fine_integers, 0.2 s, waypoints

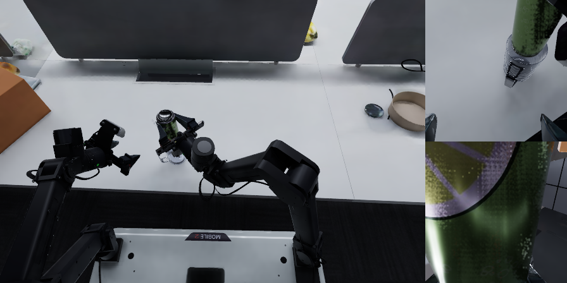R 343 128 224, 75 65 12, -66 75 1, 58. L 257 251 182, 64 -41 -65, -52 -85 1, 88. Camera -139 -45 833, 55 4 -83, 3 -100 -3
34277,12756,22392,-5119,13861,5931,5764,25732,25130,18246,25560,-7159,11721,8780

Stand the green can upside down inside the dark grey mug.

34252,12646,17275,-5148,13866,5934,4598,25747,25107,18225,25556,-7154,11744,8780
